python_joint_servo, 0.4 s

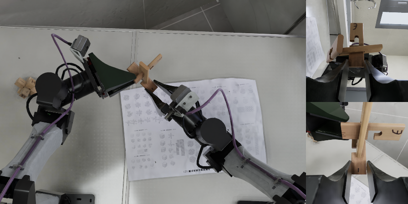R joints 47 97 41 60 -2 0, 325 49 189, 65 76 6, 76 -65 0, 27. L joints -8 89 39 49 54 -91, 340 105 232, 48 -88 -1, 3 0 100, 27. Camera 146 42 1028, 17 1 -99, 4 -100 0
right.servo_j([0.820, 1.701, 0.713, 1.044, -0.035, 0.000])
right.gripper.move(0.027)
left.servo_j([-0.135, 1.554, 0.680, 0.854, 0.944, -1.580])
left.gripper.move(0.027)

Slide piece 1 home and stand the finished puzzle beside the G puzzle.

right.servo_j([0.812, 1.607, 0.799, 0.724, -0.035, 0.005])
right.gripper.move(0.000)
left.servo_j([-0.135, 1.554, 0.678, 0.857, 0.939, -1.580])
left.gripper.move(0.000)
